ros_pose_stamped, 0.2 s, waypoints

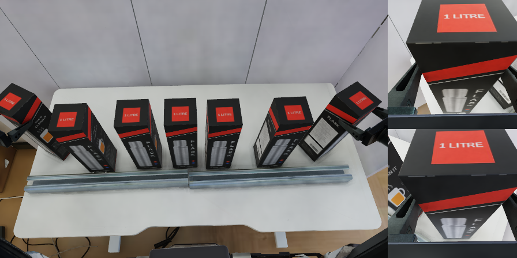R 404 -471 257, 83 49 -26, 51 -86 1, 96. L 437 498 256, 84 -47 -26, -49 -87 0, 97. Camera 21 -11 891, 49 0 -87, -3 -100 -1
right_pose: {position: {x: 0.4044, y: -0.4712, z: 0.2565}, orientation: {x: -0.766, y: -0.213, z: -0.587, w: 0.156}}
right_gripper: {position: 0.0962}
left_pose: {position: {x: 0.4365, y: 0.4984, z: 0.2556}, orientation: {x: 0.769, y: -0.200, z: 0.588, w: 0.150}}
left_gripper: {position: 0.0966}

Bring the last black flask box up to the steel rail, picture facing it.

right_pose: {position: {x: 0.4132, y: -0.4650, z: 0.2539}, orientation: {x: -0.769, y: -0.211, z: -0.583, w: 0.158}}
right_gripper: {position: 0.0968}
left_pose: {position: {x: 0.4475, y: 0.4907, z: 0.2535}, orientation: {x: 0.769, y: -0.203, z: 0.587, w: 0.153}}
left_gripper: {position: 0.0968}
